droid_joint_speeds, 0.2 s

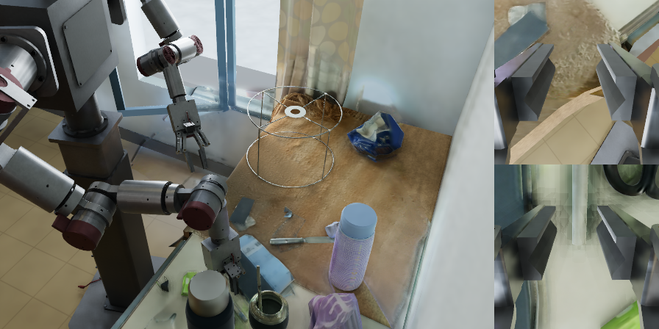R joints 136 -86 -69 -56 -11 96 37, 470 -364 24, 8 -6 -99, -66 -75 -1, 29. L joints 57 91 -14 -102 -2 73 -47, 302 -23 139, 39 -57 -72, -82 -57 1, 30. Camera 650 -1019 1041, -15 75 -65, 98 19 0

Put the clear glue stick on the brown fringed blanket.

[0.01, 0.00, 0.00, 0.03, 0.00, -0.02, 0.00, 0.64, 0.00, 0.00, 0.00, 0.00, 0.00, 0.00, 0.00, 0.63]
